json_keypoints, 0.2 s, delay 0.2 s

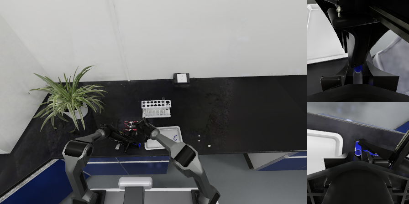R 300 55 85, 2 20 -98, -23 95 19, 14. L 294 71 46, -16 -74 -65, -98 17 6, 12. Camera -56 -58 921, 63 2 -77, 0 -100 -3
{"right": {"points": [297.7, 31.0, 202.2, 304.5, 38.2, 81.4, 296.5, 70.8, 87.8]}, "left": {"points": [313.7, 160.1, 123.9, 278.1, 73.6, 46.9, 309.8, 68.3, 45.0]}}

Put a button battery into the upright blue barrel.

{"right": {"points": [297.5, 23.3, 219.2, 308.3, 32.6, 98.8, 300.4, 66.2, 105.8]}, "left": {"points": [313.7, 160.1, 123.8, 284.1, 72.7, 46.5, 303.7, 69.3, 45.3]}}
